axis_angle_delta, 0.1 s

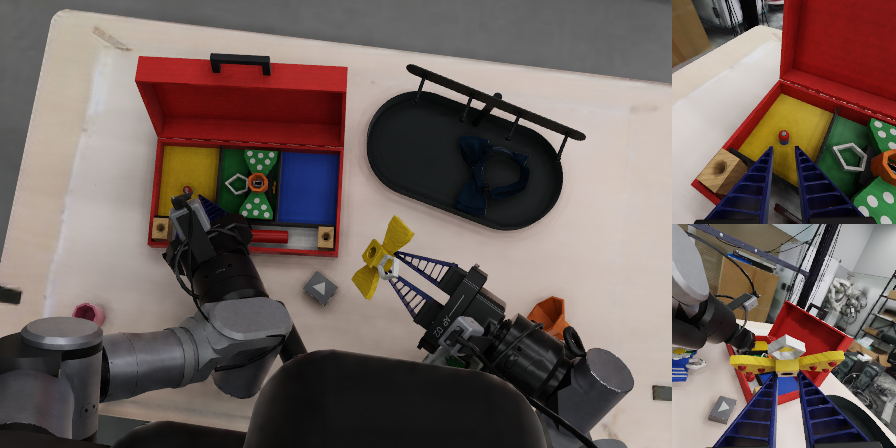R 291 -41 169, 45 89 2, 83 -43 36, 22. L 358 249 32, 72 49 -50, 56 -83 0, 25. Camera 137 10 1222, 18 2 -98, 14 -99 0

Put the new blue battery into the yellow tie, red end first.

right position: 0.0 0.0 0.0; rotation: 0.27 -0.90 -0.34 0.1; gripper: 0.0
left position: 0.8 0.5 -0.3; rotation: 0.63 -0.44 0.64 0.8; gripper: 2.4
